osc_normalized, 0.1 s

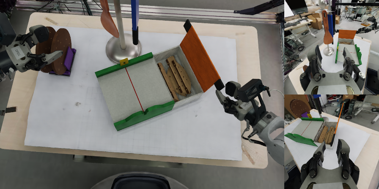R 468 -198 166, 71 64 -31, 64 -76 -12, 35. L 506 297 330, 60 -79 -12, -80 -60 0, 72. Camera 192 37 906, 31 2 -95, 8 -100 0

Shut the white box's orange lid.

[-0.013, 0.042, 0.004, -0.073, -0.057, 0.032, 0.46, 0.000, 0.000, 0.000, 0.000, 0.000, 0.000, -0.14]
